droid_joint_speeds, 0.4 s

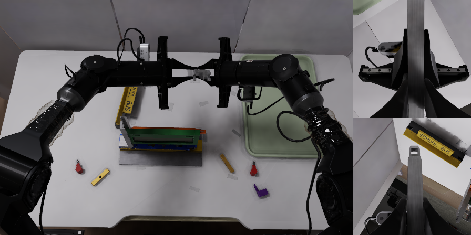R joints 14 104 -83 58 49 58, 421 -57 263, 33 75 -58, -86 -2 -51, 14. L joints -21 110 -84 -86 56 -42, 394 -35 308, 18 -95 -24, 86 3 51, 14. Camera 32 2 929, 37 0 -93, 2 -100 1

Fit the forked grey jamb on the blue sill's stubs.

[0.01, -0.01, 0.01, -0.01, -0.03, 0.00, 1.00, -0.01, -0.02, 0.02, -0.01, -0.02, 0.00, 0.74]
